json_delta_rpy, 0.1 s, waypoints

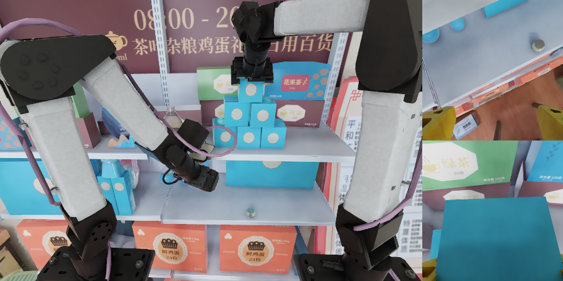R 433 -83 518, 76 -3 -65, -2 -100 2, 65. L 279 70 255, 58 -23 -78, -42 -90 -5, 68. Camera -246 0 670, 88 6 -47, 5 -100 -2

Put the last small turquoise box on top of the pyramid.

{"right": {"position": {"x": -10.6, "y": 0.3, "z": 2.3}, "rotation": {"roll": -0.1, "pitch": 0.7, "yaw": -0.2}, "grip": 1.00}, "left": {"position": {"x": 7.3, "y": -75.6, "z": -65.9}, "rotation": {"roll": -5.2, "pitch": -9.7, "yaw": -8.4}}}
